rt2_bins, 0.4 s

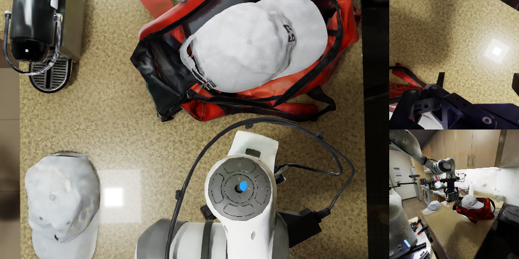R 414 -77 301, -13 -12 -98, -47 88 -4, 89. Camera 510 9 1155, 3 0 -100, -2 -100 0

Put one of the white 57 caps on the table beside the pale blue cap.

0 190 120 150 141 124 199 0
